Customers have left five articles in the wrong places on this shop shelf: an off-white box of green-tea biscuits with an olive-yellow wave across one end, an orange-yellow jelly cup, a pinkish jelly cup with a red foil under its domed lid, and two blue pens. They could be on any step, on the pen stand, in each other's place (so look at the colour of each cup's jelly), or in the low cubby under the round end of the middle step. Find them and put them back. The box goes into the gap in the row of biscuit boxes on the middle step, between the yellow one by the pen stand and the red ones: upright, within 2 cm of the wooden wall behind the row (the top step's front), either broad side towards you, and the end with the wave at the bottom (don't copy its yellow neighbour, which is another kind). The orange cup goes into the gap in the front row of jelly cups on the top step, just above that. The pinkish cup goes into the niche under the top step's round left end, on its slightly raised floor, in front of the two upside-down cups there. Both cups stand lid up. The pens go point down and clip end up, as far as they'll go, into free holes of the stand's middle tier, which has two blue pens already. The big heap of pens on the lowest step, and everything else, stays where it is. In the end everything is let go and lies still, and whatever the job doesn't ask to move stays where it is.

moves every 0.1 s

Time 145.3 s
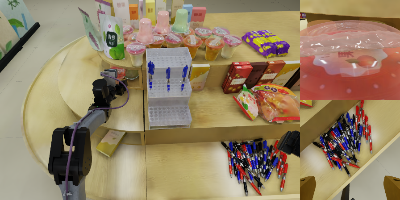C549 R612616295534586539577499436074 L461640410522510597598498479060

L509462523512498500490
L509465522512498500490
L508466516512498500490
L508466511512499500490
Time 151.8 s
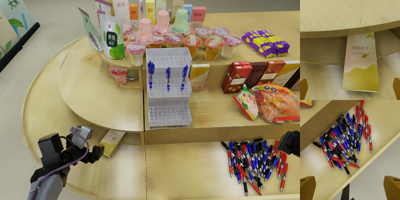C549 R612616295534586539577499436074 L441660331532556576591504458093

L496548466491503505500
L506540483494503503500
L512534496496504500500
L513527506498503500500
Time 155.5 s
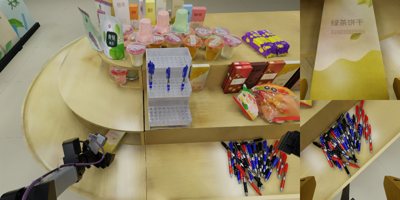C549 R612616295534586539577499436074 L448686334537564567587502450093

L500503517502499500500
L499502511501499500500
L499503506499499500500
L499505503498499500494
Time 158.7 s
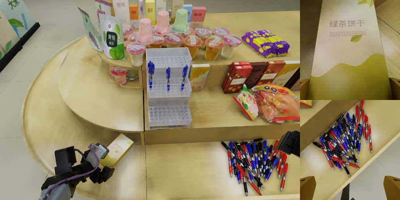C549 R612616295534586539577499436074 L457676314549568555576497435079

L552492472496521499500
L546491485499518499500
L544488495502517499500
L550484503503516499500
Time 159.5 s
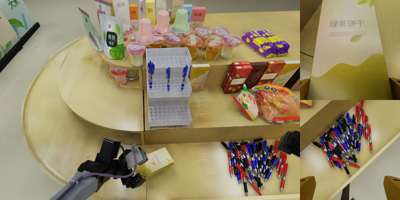C549 R612616295534586539577499436074 L497675307567571521539491408079

L582478526509510496500
L584479527510507495500
L585480527511506494500
L580484525512504492500
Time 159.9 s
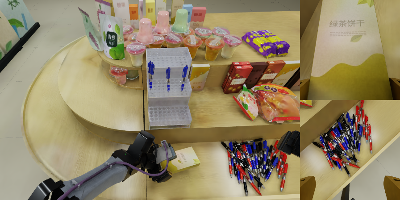C549 R612616295534586539577499436074 L524674311570570514525494404079

L575488523512503491500
L562498520511501491500
L553505518510500492500
L533517512508499494500
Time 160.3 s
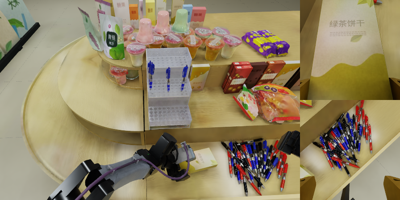C549 R612616295534586539577499436074 L541681312572568513521496402079

L520525508506499496500
L511519507505499496500
L507515505505499496500
L505510503505499496500
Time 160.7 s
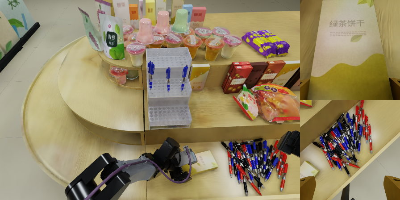C549 R612616295534586539577499436074 L544690313573567514521498402079

L504509503504499497500
L502510501503499498500
L500513499
L498513497
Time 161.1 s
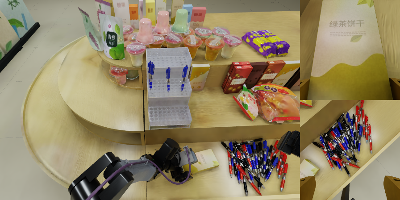C549 R612616295534586539577499436074 L545690315575564517522500402079

L497513496
L497513495498500503500
L496513495498500503500
L497508495
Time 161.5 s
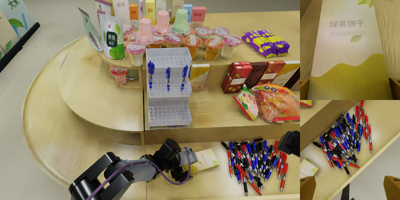C549 R612616295534586539577499436074 L546690315576563517522501402079

L498502495499500502500
L498502495
L497502495
L498502495
L498502495
L497502495
L498502495
L498502495
L497502495
L498502495
L497502495
L498502495
L497503495
L497502495
L500500498500500501500
L502498502501500499500
L502497501501500499515
L502497501501500500515
L502497501501500499510
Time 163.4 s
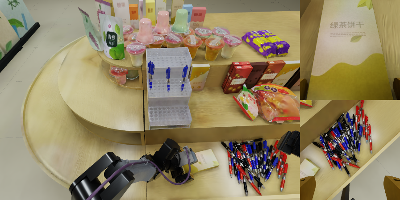C549 R612616295534586539577499436074 L546690315576563517522500402093

L502496502
L502496501
L502496501
L502496502
L502496502
L502496501
L502495502
L502495502
L502495502
L502495502
L502495502
L502495502
L502495502
L502496501
L502496502
L502495502
R497508504500506504500 L491496494499502501500
R494517507499513508500 L479496485496504503500
R482528513498519512513 L471489482496504504500
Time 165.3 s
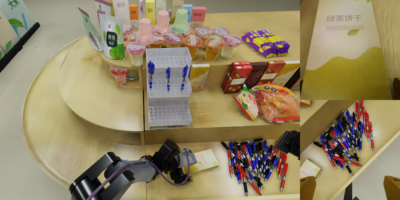C549 R611619296532587536573501432077 L543692313574565515521498402093

R471534518497522514513 L466477482497504503500
R459544523495525515514 L464467485497502502500
R453550525493529515507 L463467485496501502500
R448555526493531513500 L451468486493495505500
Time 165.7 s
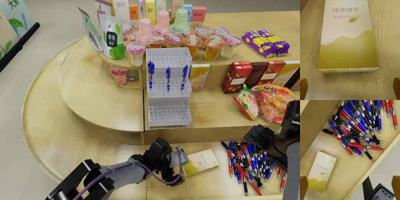C549 R597631304523594526564506423092 L535685311573567515523497403093

R448555526493533511500 L441468487491489508500
R449556524494532507500 L434457492491484508500
R450556522494532505500 L433448497492481507500
R456555519495528502500 L431453496490479509500
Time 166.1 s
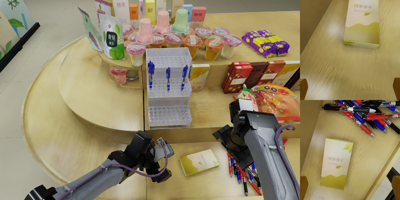C549 R577650312516598511545503411092 L518672312568570522536494407093

R462553518496525500500 L430458494488477510500
R473548515498521499500 L428460491486475510500
R480544513500517498500 L424461487486473511500
R490539509501513498500 L421458485486470510500
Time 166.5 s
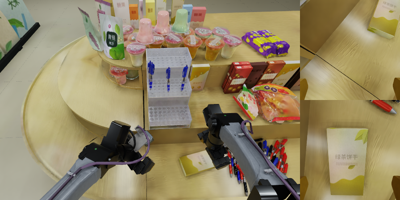C549 R565667318515599504527500404092 L494656316553578533563489423093

R495536506501509497500 L420456483487469510500
R502531502500505497500 L419458481487468510500
R506528499498502497500 L420461480486467510500
R506521498498500497500 L422462477487467510500
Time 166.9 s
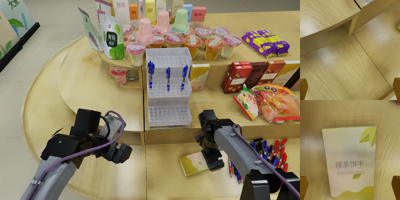C549 R565676319515599504522501403092 L469642318534584542586490450093

R506516497498500497500 L425460475489468509500
R505510496498500497500 L432464477491470508500
R505507495497500497500 L438468479492472507500
R505505494496500497500 L448475482493477505500
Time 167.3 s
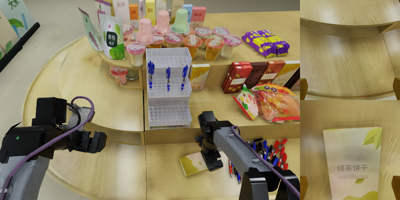C549 R565678320515599506522502403092 L448628317514586549598495481093

R505505493496500497500 L455477485495480504500
R505505494496500497500 L466480485497484504500
R505505494496500497500 L475482486498488503500
R505505494496500497500 L484488486498492502500
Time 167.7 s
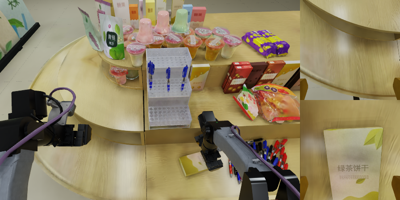C549 R565678320515599506522503403092 L437622317504586550600498495093

R505505494496500497500 L488492488497494501500
R505505494496500497500 L494496488497496501500
R505504494496500497500 L496497489497497501500
R504503494497500498500 L498498489498498501500
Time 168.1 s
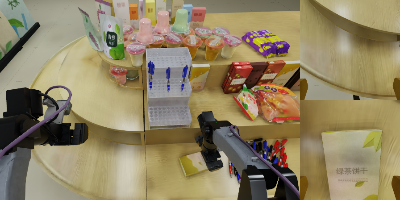C549 R565679320517598505522501403092 L435620317502587550600498499093

R503502494 L498497489498498501500
R502501494 L498497489
R501501495 L498497489
R501501495 L498497489
R501501495 L498497490
R501501495 L498497490
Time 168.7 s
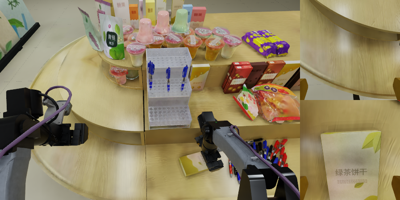C549 R566679320517598504522500402092 L435620317502587549600498499093

R501501495 L498497491
R501501495 L498497492
R501501495 L498496492
R501500496 L498496492
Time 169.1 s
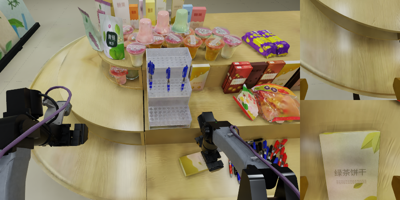C549 R566680320518598504522500402092 L435621316502587549600498499093

R501500496 L498496492
R501500496 L499496493
R500500496 L499496493
R500500497 L499497494
R500499497 L499497494
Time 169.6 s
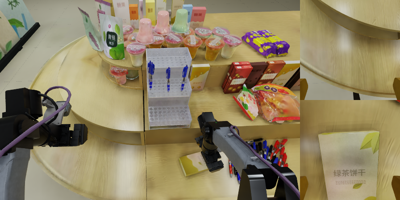C549 R566680319518598504522500402092 L435620316501588548600499500093

R500499497 L499497495
R500499497 L499497495
R500499497 L499497495
R500499497 L499497495
R500499498 L499497495
L500497495
L500497495
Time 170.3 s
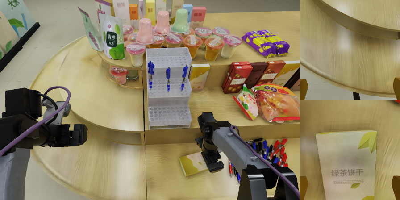C549 R566680319518598503522499402092 L435620316501588548600499500093

L500497495
L500497496
L500497496
L500497496
L500497496
R499503507503497501500 L500497496
R498508512506495501500 L500497496
R498513513507495501500 L500497496
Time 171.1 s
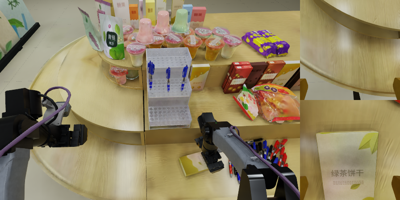C549 R566681319518598503525499403092 L434621315501588547600499500093

R498516513507496502500 L500497497
R499518513506498502500 L500496497
R500520513506499502500 L500496498
R500522510504499502500 L500496498
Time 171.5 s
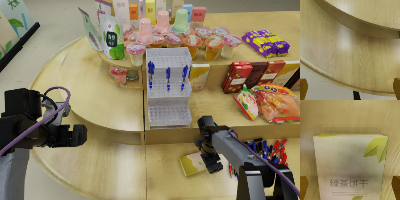C549 R566685319518598506527501404092 L434620315501588547600499501093

R500522508503499502500 L501497498
R499517509504500502500 L501498498
R499514508504500502500 L501498498
R499509506503501502500 L501498498
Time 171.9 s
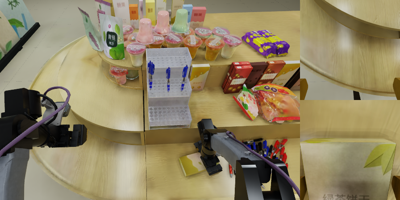C549 R567690319518598505527500404092 L434620315501588547600499501093

R500506503501502501500 L501498498
R500504502501502501494 L501498498
R500504501501502500494 L501498498
R500503501501502500488
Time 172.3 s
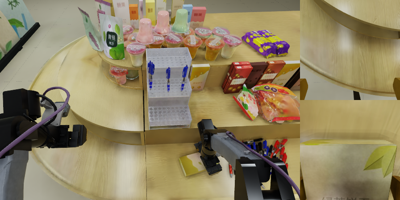C549 R567691319518598505527500404088 L434620314500588548600499501093

R500503501501502500488
R500503501501502500488
R500503501501502500488
R500503501501502500488
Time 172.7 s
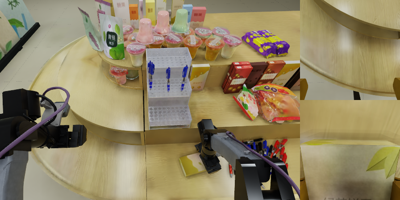C549 R567691319518598505527500404075 L434619314500587548600499501093

R500503501501502500488
R500503501501502500494
R500503501501502500494
R500503501501502500494
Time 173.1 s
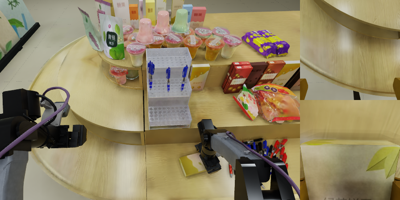C549 R567691319518598505527500404075 L434619314500587548600499501093

R500503502501501500504
R500503502
R500502502
R500502502
R500487502501499500500
R500472502502498500500
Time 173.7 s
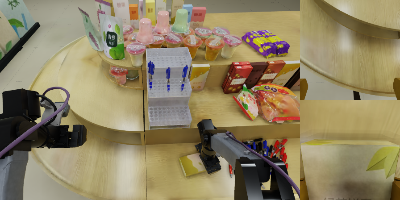C549 R567691319518598504526500404075 L434619314500587548600499501093

R501459502503497499500
R502447503504496499500
R504437506510492497500
R505434505512489496500
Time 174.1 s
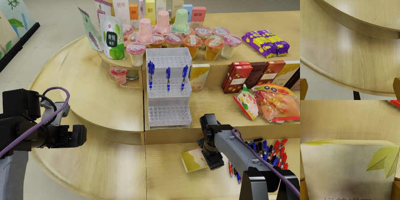C549 R568679321519598511528505404075 L434619314500587548600499501093

R509431507519484493500
R512428513526480490500
R514424522532477487500
R514423531536476484500
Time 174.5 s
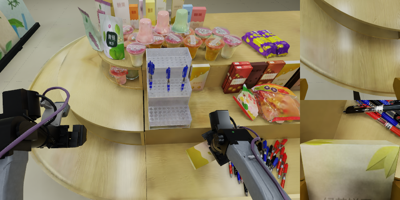C549 R571660323524590536543524413075 L434619314500587548600499501093

R511420543540472480500
R507415551544470477500
R508405554548470472500
R508395555551471468500
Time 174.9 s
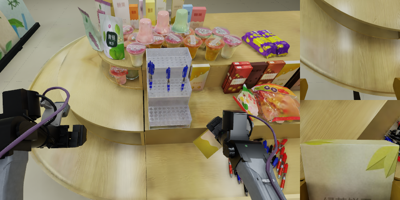C549 R576643333527567569568538437075 L434619314500587548600499501093

R505398553550473467500
R502402551548475466500
R498410544544478468500
R496413539542480470500
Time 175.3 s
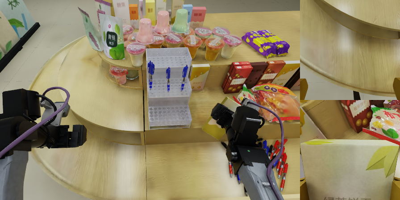C549 R581628346526534590587533462075 L434619314500587548600499501093

R493421534540482471500
R491426529539484472500
R490433526538485473500
R489436525537486473500
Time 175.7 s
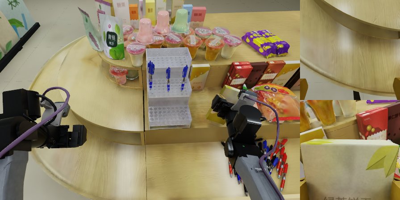C549 R582622357520510597595521478075 L434619314500588548600499501093

R491437526537487473500
R491436527537488473500
R492446529533490476500
R493452531530491479500
